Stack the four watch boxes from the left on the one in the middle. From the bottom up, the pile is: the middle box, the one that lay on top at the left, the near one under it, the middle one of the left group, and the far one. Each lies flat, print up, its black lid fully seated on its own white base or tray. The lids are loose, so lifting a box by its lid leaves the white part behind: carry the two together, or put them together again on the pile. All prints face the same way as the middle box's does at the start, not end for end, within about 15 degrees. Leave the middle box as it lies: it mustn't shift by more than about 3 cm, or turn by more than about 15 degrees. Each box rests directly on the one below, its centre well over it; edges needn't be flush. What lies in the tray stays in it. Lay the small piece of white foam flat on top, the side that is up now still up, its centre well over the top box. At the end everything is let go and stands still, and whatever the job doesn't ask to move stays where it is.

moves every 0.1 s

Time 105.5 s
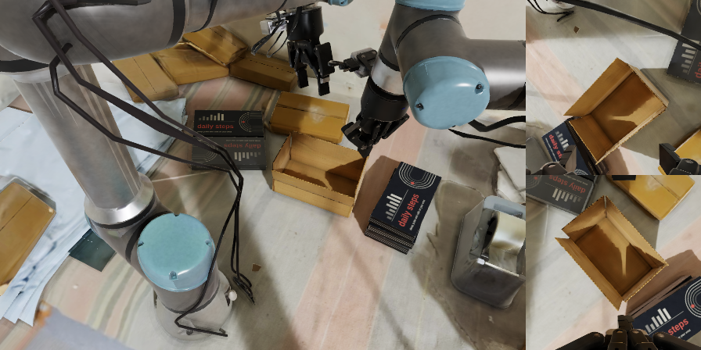C548 R548621372498599516592495540001 L529616413520593469464536586087

R453508573490445488500 L383508515506444502500
R449514580492443488500 L383513513505443503500
R444522586495443489500 L387520512504443502500
R440528590496443491500 L391526511503443502500
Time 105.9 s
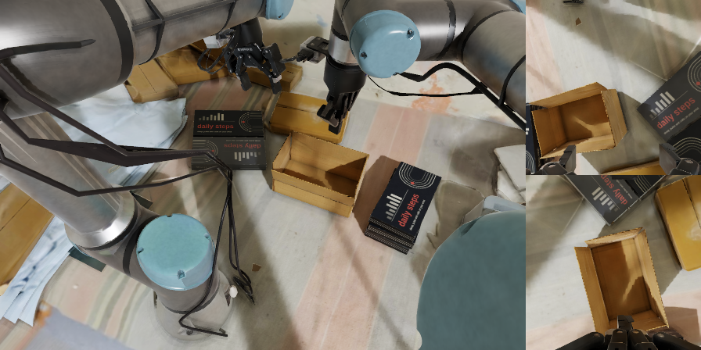C548 R537622390502600508563492577001 L501618417529595486428531562087

R438537590498446494500 L401534511502445502500
R436544589499448496500 L408541512501448501500
R438556584499454498500 L420552513501453501500
R439566579500458499500 L429562514501458500500
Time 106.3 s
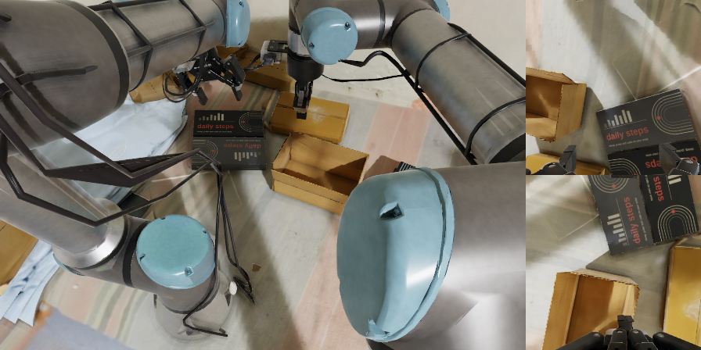C548 R521632414503600509518491598001 L475629421531595502407529520087

R448576564500468499500 L443571514500468500500
R457583551500477500500 L455579514500477500500
R470578533499485500500 L469573511500486500500
R480570521499492500500 L480566508500492500500
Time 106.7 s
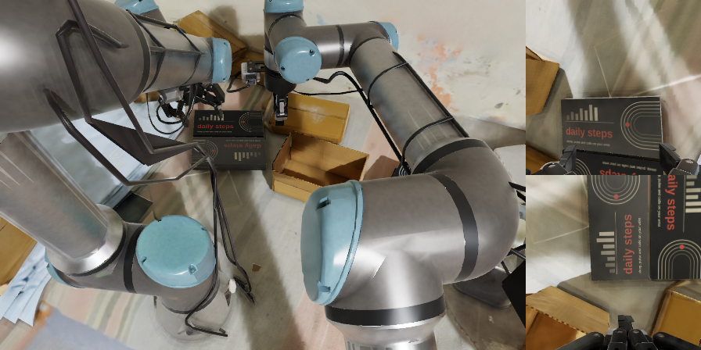C548 R510650428502600509496491600001 L464646425529595509404530499087

R488551512499496500500 L488547504500496500500
R493534506 L493530502
R496520503 L497517501
R498511501 L498509500
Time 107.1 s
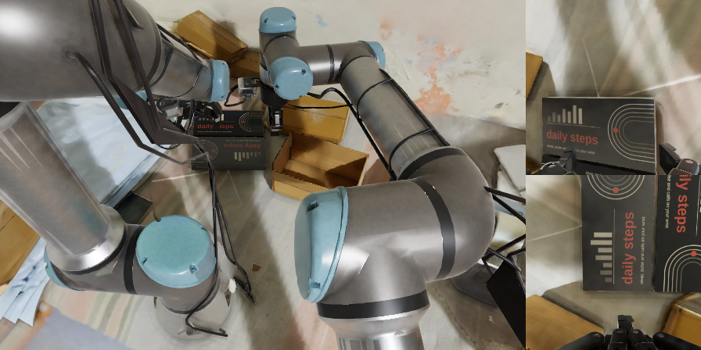C548 R508659430501600509494491599001 L461655425529595510405530497087

R499507500 L499504500
R499505500 L500502500
R499505500
R499504499
R499504499
R499503500
R499503500
R499503500
R500503500
R500504499
R500503499
R500503499
R500503499
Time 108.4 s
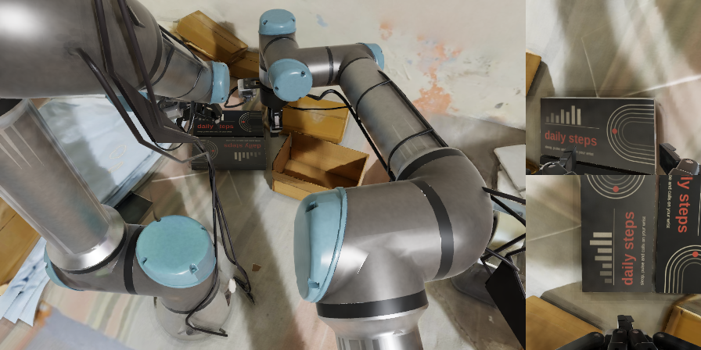C548 R508660430501600509494492599001 L461656425529595510405530497087

R500502500
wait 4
R499509502 L500506502500500501500
R499516504500500501500 L500513503
R498527506 L499522504500499502500
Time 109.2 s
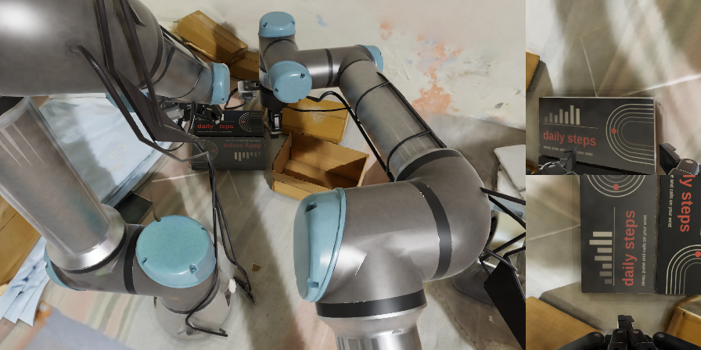C548 R508662430501600508494492599001 L461657426529595510404529497087

R497535507501499502500 L498530505
R497540507 L497534504500499502500
R497542505 L497536504
R497537504 L497532503
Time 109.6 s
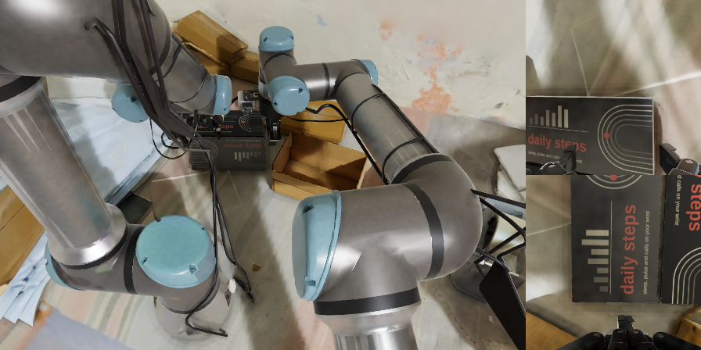C548 R507671432500600509493491599001 L461665427527596510404528496087

R498532503 L497528502
R497522502 L500520501
R496514501 L502513501
R494508500 L504508501
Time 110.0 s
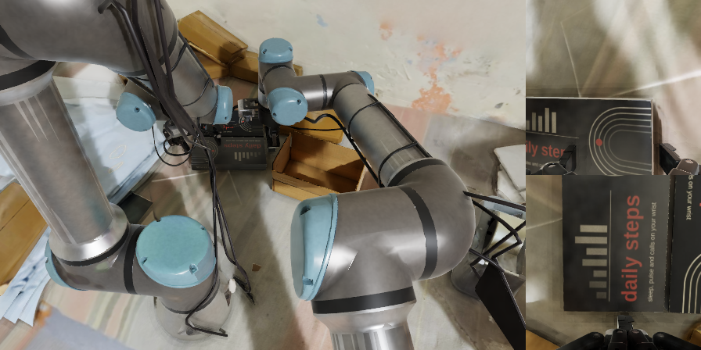C548 R506677433500600509493491599001 L461670427527596510404527496087

R493504499 L506504501
R494501500 L505502500
R496500500 L504501500
R497500500 L502501500
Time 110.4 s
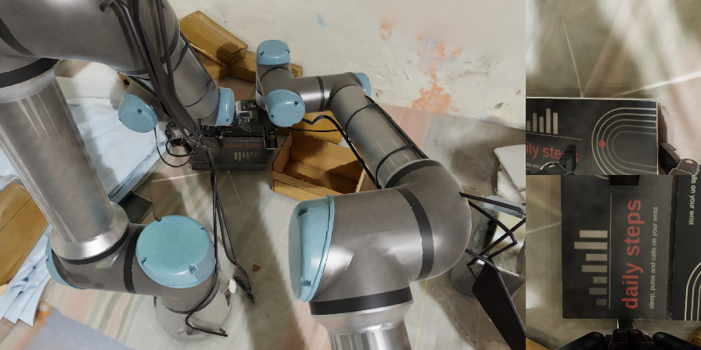C548 R505677433499600509493491599001 L462671427527596510404527496087

hold
hold
R499500499 L501501500
R498499499 L502501500
L502500500
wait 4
L501499500
R498499500 L502498500
R498499500 L502495499
R498499500 L502491499
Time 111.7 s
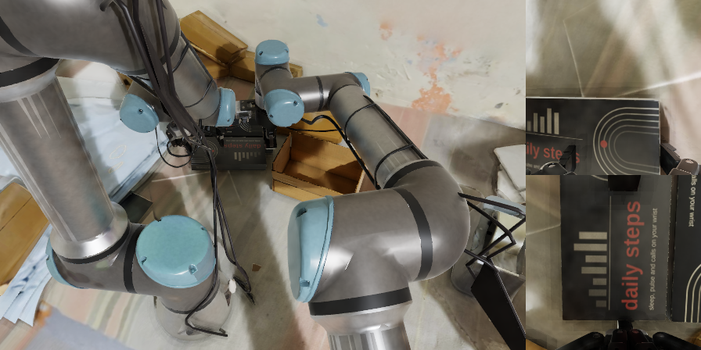C548 R504677432500600509493491599001 L462671427526596510404527496088

R498500500 L503486499
R498500499 L503482499
R498501499 L504480500
R498500499 L505479499
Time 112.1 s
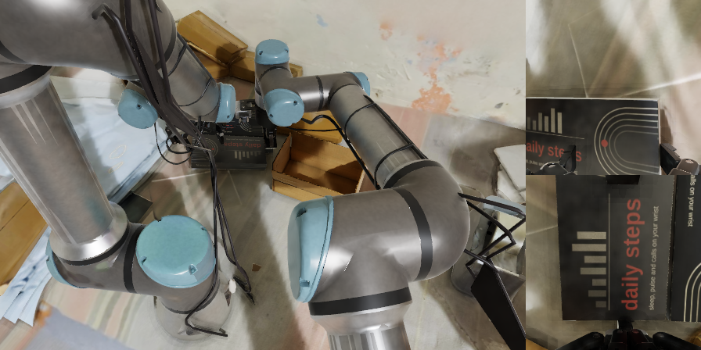C548 R505677433500600509493491599001 L462667427526596510404527496088

R500500500 L507481500
R501500500 L509482500
R504500500 L510487501
R506500500 L512491501
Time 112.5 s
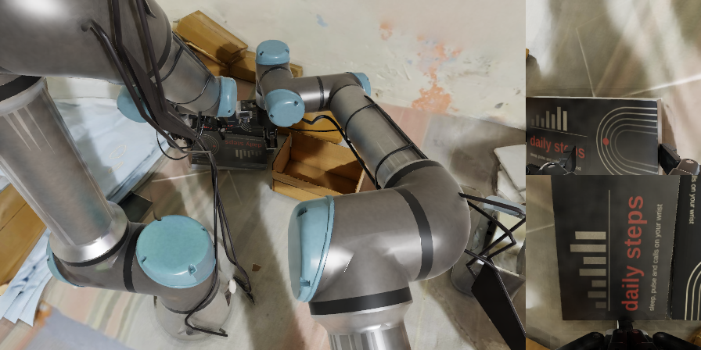C548 R505677433500600509493491599001 L464664427526596510404527495088

R505499500 L510495501
R504498500 L508498501
R502497500 L501498501
R500497500 L496498500
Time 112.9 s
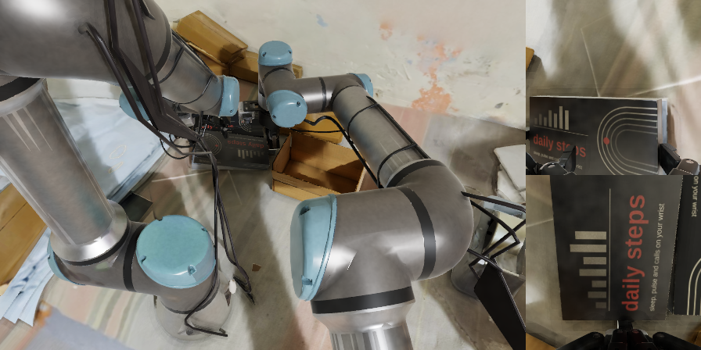C548 R507678432500600509493491599001 L465663427526596510404527495088

R499497500 L490501500
R500497501 L487505500
R500497501 L486512501
R500498501 L488518501
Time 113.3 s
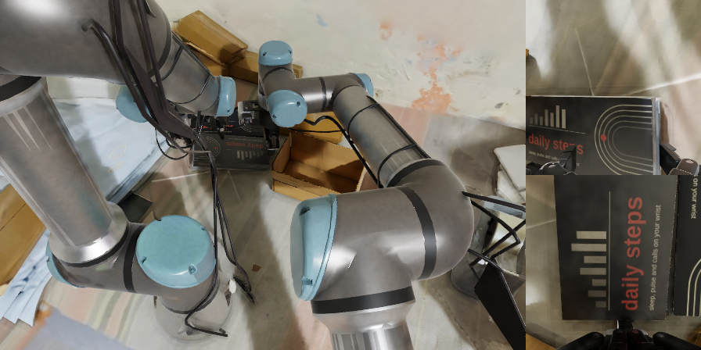C548 R506678432500600509493491599001 L463664427527596510404527496087

R501498501 L491521502
R501498501 L494522501
R501498501 L499518501
R500498501 L503514501
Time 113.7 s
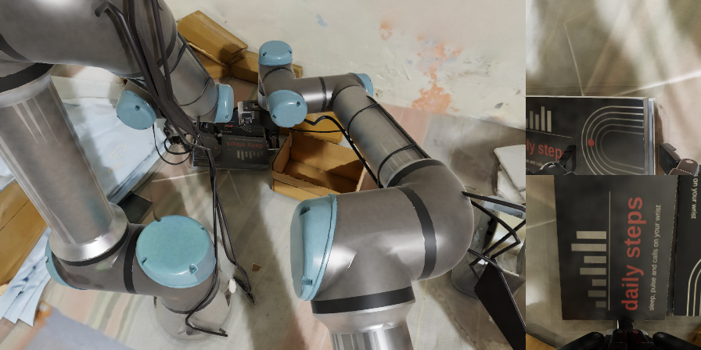C548 R506678432500600509493491599001 L461669427527596510404527496087

L507509501
R499499501 L509506501
R498499500 L509503501
R498499500 L508502501
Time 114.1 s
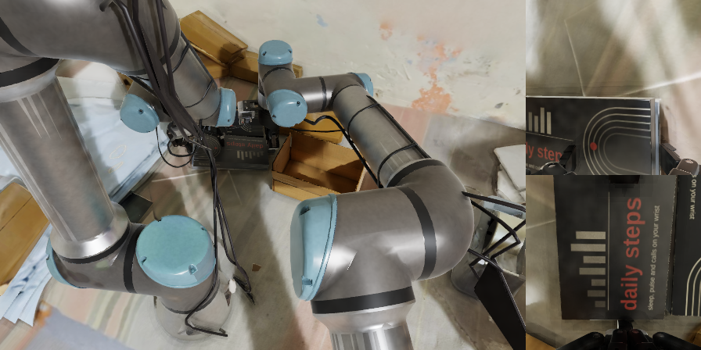C548 R506677433500600509493491599001 L463671427527596510404527496087

R496499500 L506501500
R494499500 L505501500
R495499500 L503499500500501496500
R495501499 L502497500501501491500
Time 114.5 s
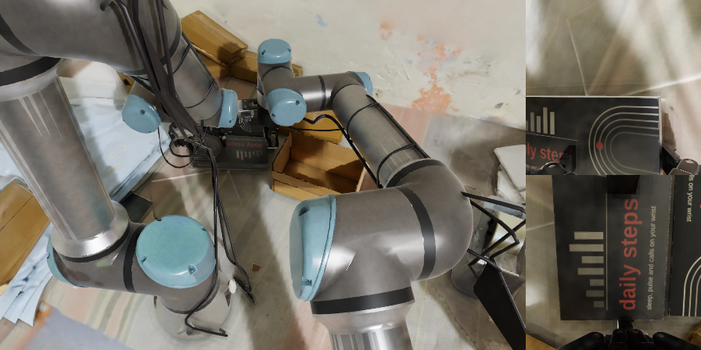C548 R506677433500600509493491599001 L464671428527596510404528496088

R496502499 L502494500501502486500
R496502499 L501492500501502482500
R496499498 L502491500501502485500
R497495498 L502490500501501489500
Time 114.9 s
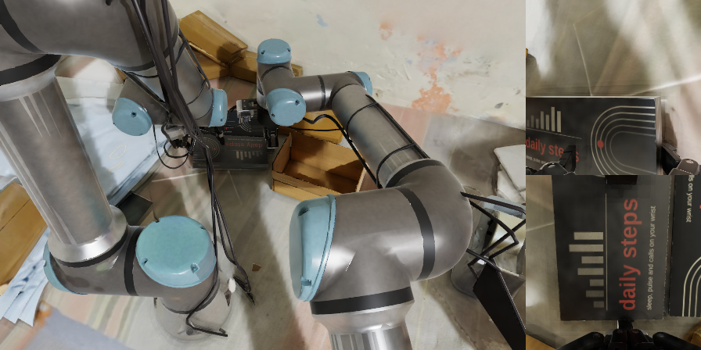C548 R506677433500600509493491599001 L464670427538592510408539497088

R497491498 L502488500501501493500
R498487497 L503486500501500496500
R498487498 L503488500
R497489499 L503491500
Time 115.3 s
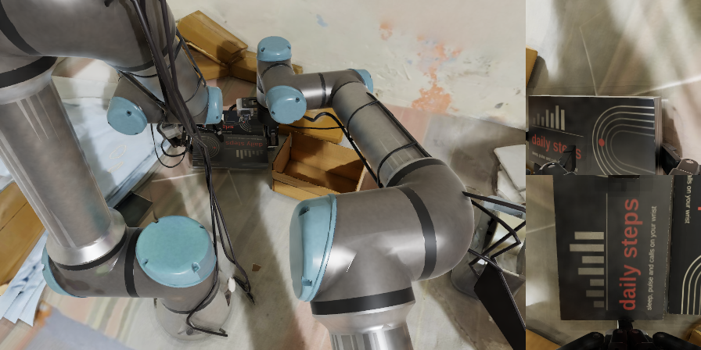C548 R506675432500600509493491599001 L464667427542590511409542498088

R497493499 L503494500
R497496500 L502496501
R497497500 L502497501
R497497500 L502497500
R497498500 L502497500
R497498500 L502497501
R497498499 L502497501
R498490499 L503489500
R499481498 L504480499
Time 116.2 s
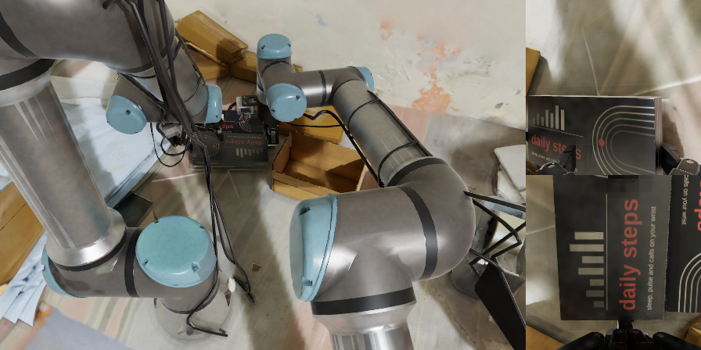C548 R506674432500600509493491599001 L464667427542590511410543497088

R499463498 L504463499
R499448498 L505448500
R499433499 L504433500
R498422499 L504421500
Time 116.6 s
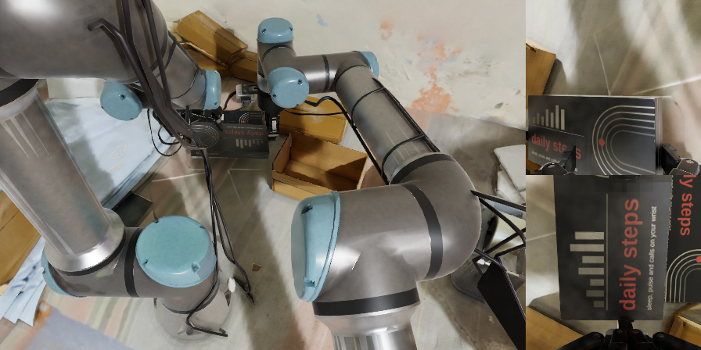C548 R506663432500600509493491599001 L464656427542590511410543497088

R504420489500506501500 L509420500500507499500
R510421480499513500500 L514422499499513499500
R516432469499520500500 L522433498499521498500
R521442461499525500500 L527443497499526498500
